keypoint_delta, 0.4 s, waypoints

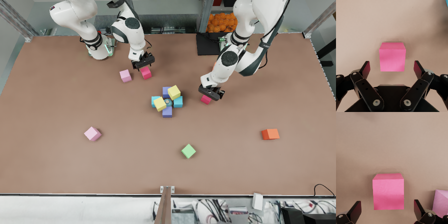R -182 853 632, 0 100 0, -89 0 -45, 88. L 252 850 413, 0 100 0, -83 0 56, 88. Camera 935, -2 94 33, 100 2 0

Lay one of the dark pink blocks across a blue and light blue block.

R500500500504500501496500498 L496529495501501501500501501
